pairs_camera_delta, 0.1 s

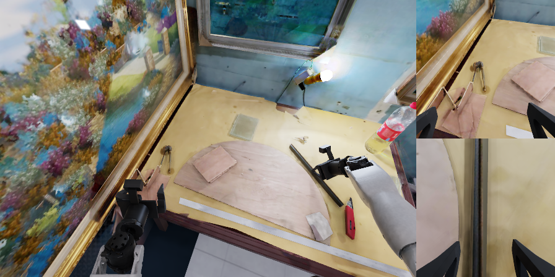R 514 144 958, -22 18 96, 92 -30 26, 52. L -191 155 649, 3 -49 87, 100 2 -2, 90. Base. Camera 864, 2 -63 -77

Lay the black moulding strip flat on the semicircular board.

R: position x=-3 y=+2 z=+6 rotation rx=+0.2 ry=-0.3 rz=+0.0 grip=+1 | L: position x=+0 y=+0 z=+0 grip=-1 | base forward=+0 left=+0 turn_left=+0.0
